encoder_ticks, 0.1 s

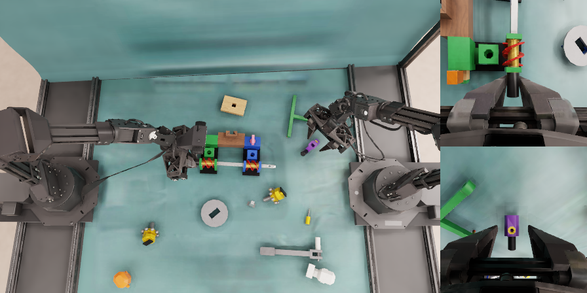R joints -53 -3 52 25 46 67, 152 -282 35, -20 21 -96, -75 -66 1, 45. L joints 21 5 38 -42 28 54, 81 84 54, -16 -48 -86, -99 3 17, 15. Camera -159 -6 1039, 28 2 -96, 1 -100 -1
1439,2013,2637,2335,2567,2808,45,2287,2110,2478,1574,2366,2668,15

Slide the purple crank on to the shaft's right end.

1446,2024,2640,2340,2549,2806,31,2287,2110,2478,1574,2366,2668,0
